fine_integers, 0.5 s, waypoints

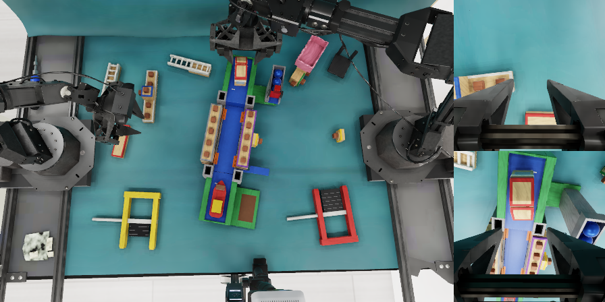R 194 -41 175, -1 0 -100, -7 -100 0, 50. L 67 239 73, -7 -49 -87, -99 17 -1, 37. Camera -164 7 800, 21 0 -98, -2 -100 0
19352,-4057,17475,-31375,1036,99,5019,6709,23903,7339,17466,-20721,4794,3736

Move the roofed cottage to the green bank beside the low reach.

19314,-3694,15898,-31447,816,78,4912,6730,23903,7390,17453,-20716,4806,3692
